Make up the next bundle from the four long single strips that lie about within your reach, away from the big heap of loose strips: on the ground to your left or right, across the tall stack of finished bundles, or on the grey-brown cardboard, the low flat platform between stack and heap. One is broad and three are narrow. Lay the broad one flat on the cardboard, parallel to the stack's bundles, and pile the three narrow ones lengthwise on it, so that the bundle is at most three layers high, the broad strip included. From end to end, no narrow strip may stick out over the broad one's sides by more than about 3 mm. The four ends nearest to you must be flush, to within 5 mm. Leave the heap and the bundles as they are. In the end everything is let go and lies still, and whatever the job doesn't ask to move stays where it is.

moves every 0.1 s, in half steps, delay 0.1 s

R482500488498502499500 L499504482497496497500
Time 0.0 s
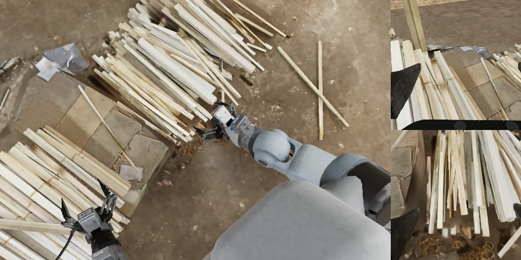C574 R507802358440560552564498577102e627739272 L424759293451527583586502551102e509734152

R463500475495502496500 L496506463492492494500
R425494452491502495500 L493510430487482487500
R404492443491504492500 L492510406484476485500e530446457
R394488437491504495500e417548510 L493512394481476485500e527438450
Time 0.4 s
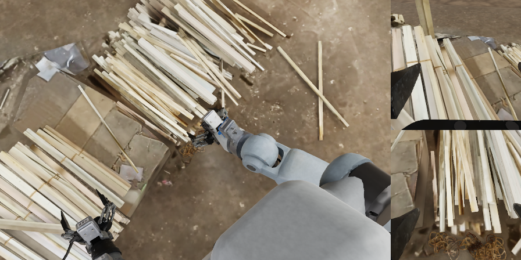C574 R499803352444566551566497575102e620743271 L423762283446536576581500558102e514730149

R403490445491502495500e445532577 L496512394480478484500
R411494448492502494500 L494510403481478485500
R411494448493500492500 L492506414484480487500e514452470
R400496437491500492500e405524588 L494504441491486492500e488460467
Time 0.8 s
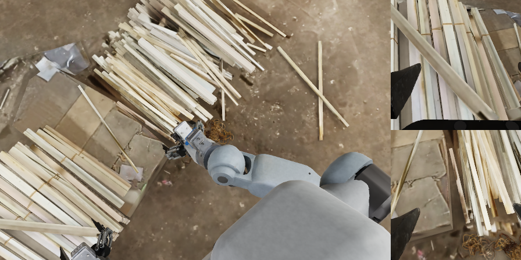C574 R482802341450572548569500572102e605751282 L422765262440552561571500571102e520720142

R395494438492502491500 L496502463493492497500
R395492438493502492500 L500500484
R404496440492502494500e385514518 L499496494e475486483
R436500461495500493500e420504523 Le465484479
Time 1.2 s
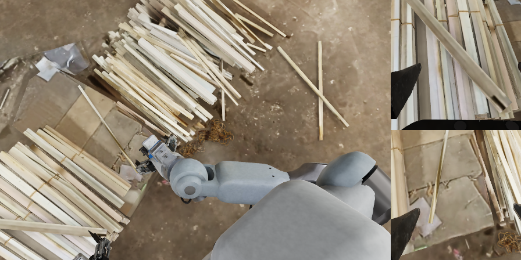C574 R462801328456578544571501570102e585755291 L422766255438556555567501575102e519715139

R458498479498500496500
R481500492
R492502494e491498511
Re500498516
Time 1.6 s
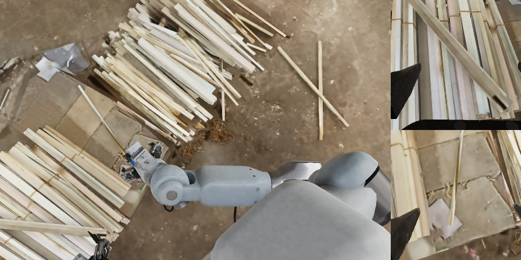C574 R455801324458580543572501570102e575756293 L422766255438556555567501575102e516714136

hold
hold
hold
hold
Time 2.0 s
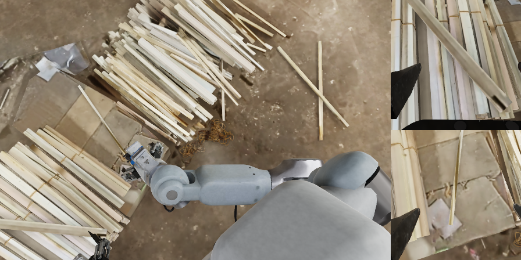C574 R455801324458580543572500570102e575756295 L422766255438556555567501574102e515713136

hold
R486508514498502499460
R472518529497504497460
R446534557495508496460e437484552
R430550577495512496460e415476567
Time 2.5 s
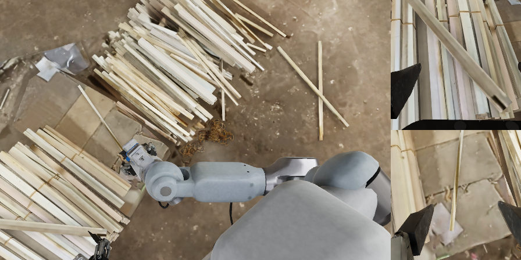C574 R451804327459581542573501568068e569755297 L422766255438556555567501574102e515713136

R420552595497512495466
R418558588495512493478
R429552584495512493491
R441548576495512493500e406446555
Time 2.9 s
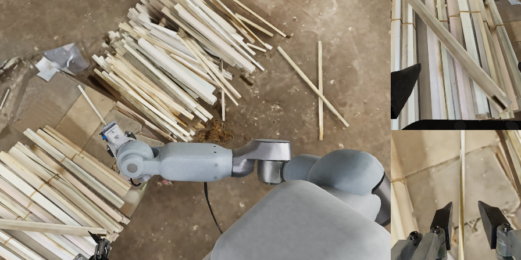C574 R435815343465584542578501563030e551749307 L422766255438556555567501574102e515713136

R462534554497510495500e434448560
R475516544504504495500
R486508517
R496504505
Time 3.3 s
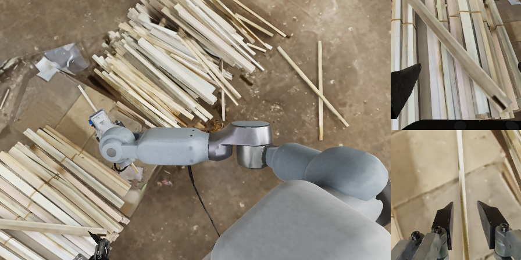C574 R428821353470586542581500558029e539741315 L422766255438556555567501574102e515713136

hold
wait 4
R496508502
R493516505
R491528511
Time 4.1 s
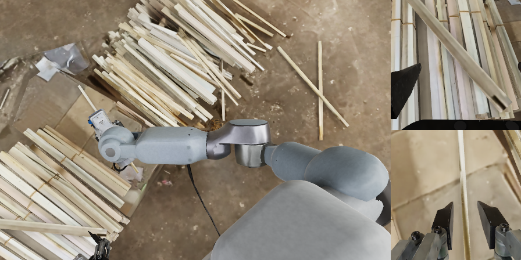C574 R427822353469586542581501558029e537739317 L422766255438556555567501574102e515713136

R489538517
R496534517
R501526518
R501518508
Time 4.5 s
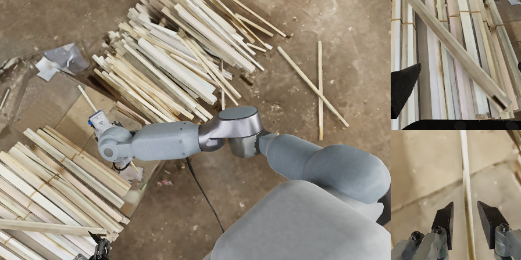C574 R425830353469586540582502557029e532733322 L422766255438556555567501574102e515713136

R501506514e495492506
R501502506e503504497
Re504506495
Re505508494
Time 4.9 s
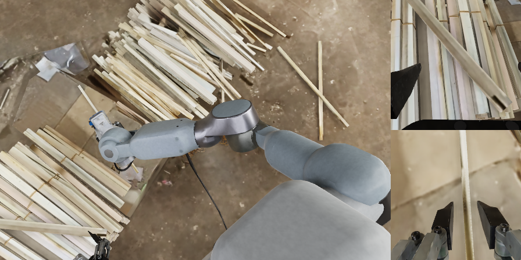C574 R425831355470586542581500558029e531730324 L422766255438556555567501574102e515713136

Re505508494
R499500502500500500471
R500500500500500500471
R500498503500498500481
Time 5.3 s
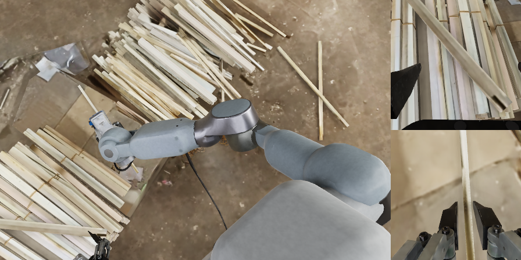C574 R425831354469586542581501558013e530730325 L422766255438556555567501574102e515713136

R502500501500500500493
R502500501500500500493
R500500500500500500493
R500494500
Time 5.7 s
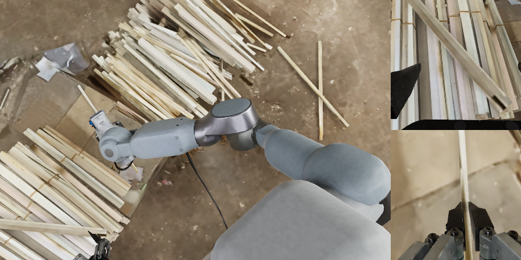C574 R425831355469586542581500559008e531730325 L422766255438556555567501574102e515713136

R498486499
R500470500
R498458499
R496470499
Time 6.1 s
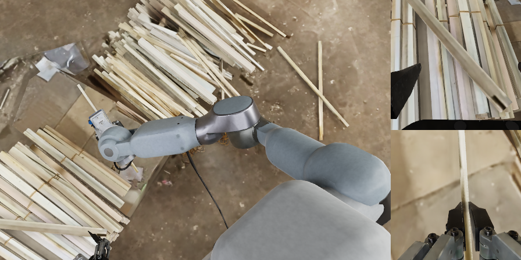C574 R426827355470586542581500559008e531729327 L422766255438556555567501574102e515713136

R494486498
hold
hold
hold
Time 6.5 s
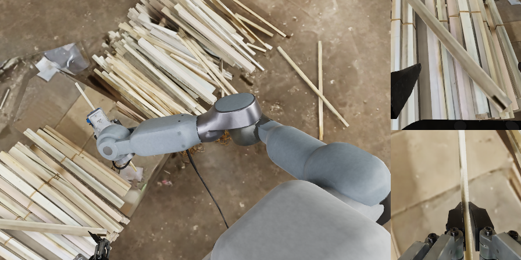C574 R425824355469585542581500559008e533728328 L422766255438556555567501574102e515714137

R517494514498498499493 L489502504498494499460
R533488526500494500493 L478504508500488497460
R560476556502488501493 L461502520501478496460
R575466566499482502493 L448508522499470494465e462598569
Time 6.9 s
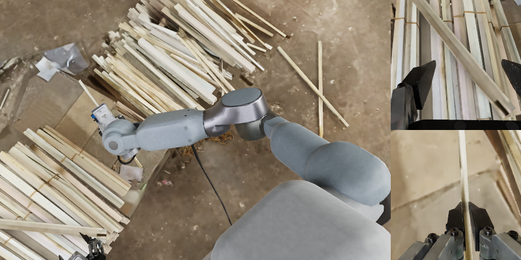C574 R430823359468586540579500561008e539728333 L419767256435558550562501579067e514720141

R586458575500480500493 L445504530499468494477e449602582
R584456571502478501493 L446504531498470496488
R582456567502478501493 L447504534499470494500
R589460572500480500493 L446506531501470493500e429572594
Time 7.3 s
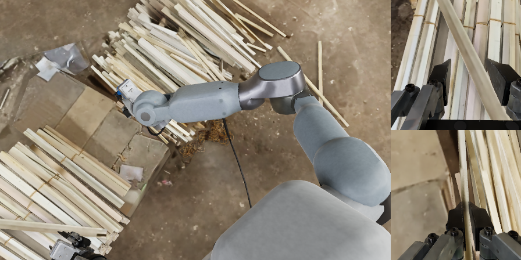C574 R448816374463586536570500571008e560721347 L408768259428562532541501591039e508739158

R575462566500482500493 L442504530499468494500
R569466561502484501493 L439504531498468496500
R545478537502488501493 L448506532499472494500e441542604
R532488524500494500493e525458520 L453506526499474494500e441528589
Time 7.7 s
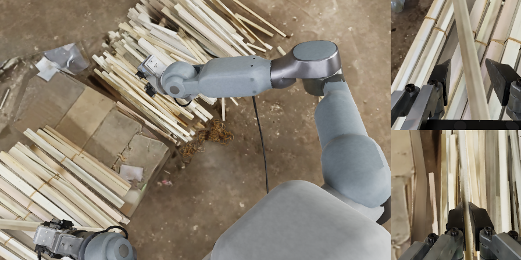C574 R463809387459586531561500579008e576712355 L397770263426565514519500598039e497752179

R509496502e502466517 L465504518498482496500
R503496505 L477504515498490499500
L489504507e472500509
L496502505e475498495
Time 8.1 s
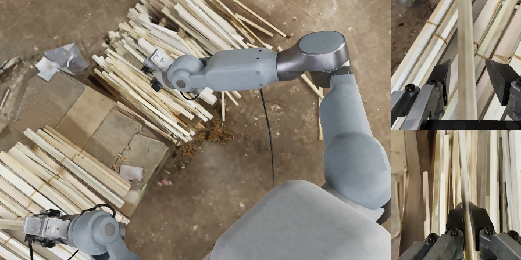C574 R465808389458586530560501580008e579707357 L391770266426567505508501600039e489755190

hold
hold
hold
hold
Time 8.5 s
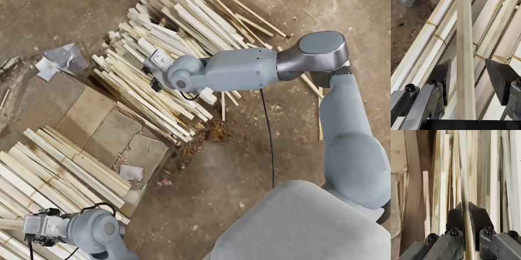C574 R465808389458586530559501580008e579707357 L391770266426567505508501600039e487755189

hold
L496510499500500497500
L491520498
L483534496501500496500e457488470
L480548496499500494500e446482462
L484542495
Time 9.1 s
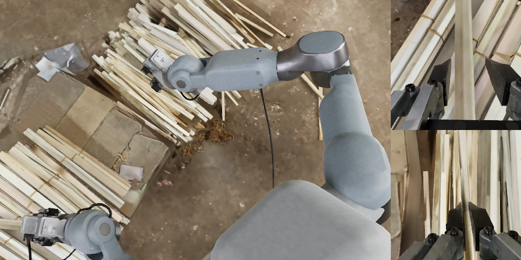C574 R465808389458586530559501580008e579707357 L389775266428569506508500600039e483754187

L493538502
L499524502e484490482
L500516497e480490481
L501506498
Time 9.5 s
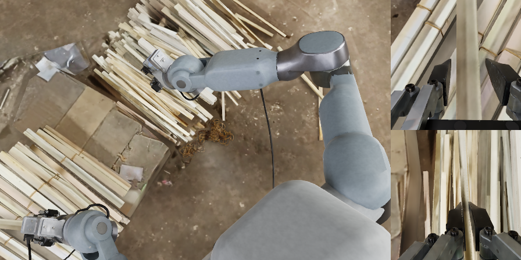C574 R465808389458586530559501580008e579707357 L387782266428569505508500600039e478752183

hold
hold
hold
hold
L500502500500502500461
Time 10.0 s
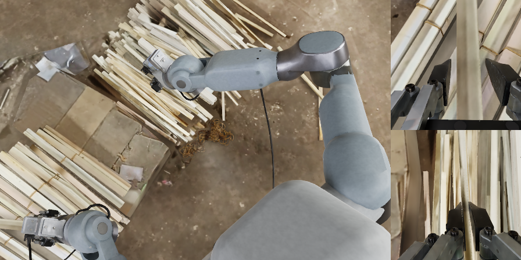C574 R465808389458586530559501580008e579707357 L388782266428569505508501600039e477751182

L500502500500502500461
L500500500501500498473
L500500500501500498475
L500500500500500500475
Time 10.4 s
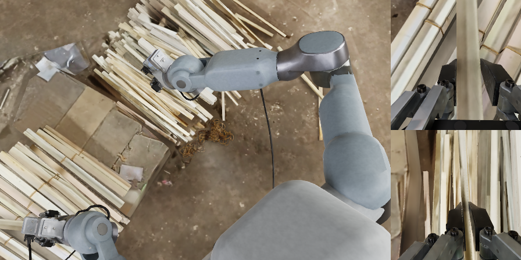C574 R465808389458586530559501580008e579707357 L388782266428570506508501600026e477751182

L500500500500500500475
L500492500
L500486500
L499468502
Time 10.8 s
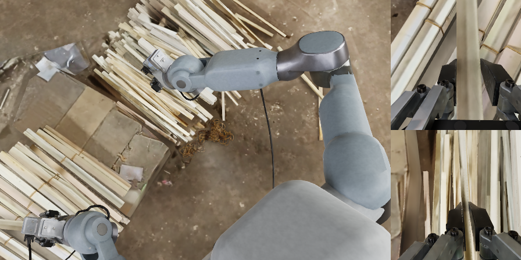C574 R465808389458586530559501580008e579707357 L388782266429570505508501600026e477751182

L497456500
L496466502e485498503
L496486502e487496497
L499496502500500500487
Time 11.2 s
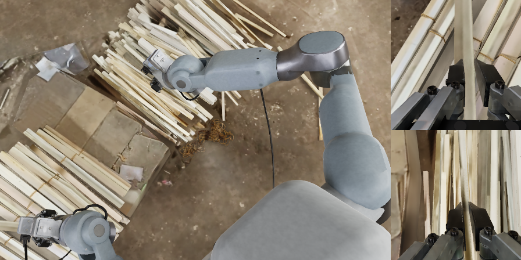C574 R465808389458586530559501580008e579707357 L388776266429570505508501600007e476751183

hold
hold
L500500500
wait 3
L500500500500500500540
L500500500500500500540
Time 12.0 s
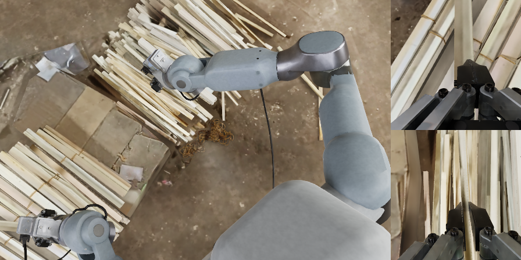C574 R465808389458586530559501580008e579707357 L388776266429570505508501600004e475751183

L500500500500500500532
L500500500500500500513
hold
hold
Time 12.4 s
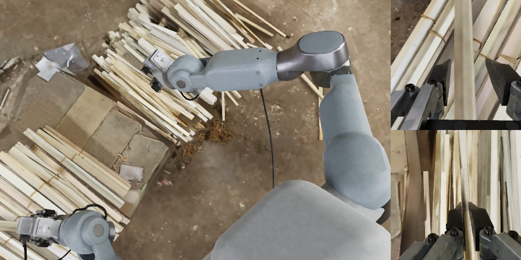C574 R465808389458586530559501580008e579707357 L388776266429570505508501600039e475751183

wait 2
L500510497
L499520494
L501524493499502502500
L501522493
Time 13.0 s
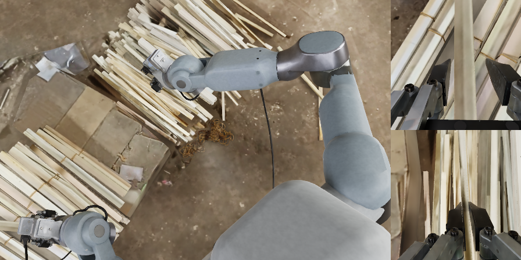C574 R465808389458586530559501580008e579707357 L388778266429570506509500600040e475751182

L499520494
L500518497e490494490
L500518497e491494492
L501516498
